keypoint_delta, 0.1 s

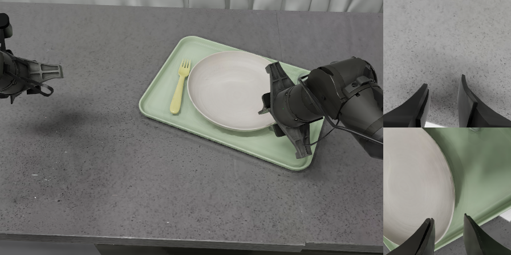R 146 542 396, -17 89 42, 32 46 -83, 27. L -293 499 442, -11 81 57, 98 1 18, 29. Camera 638, 0 82 57, 100 0 0

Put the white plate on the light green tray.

R506466486498499504500503496 L500500500504500501496500499
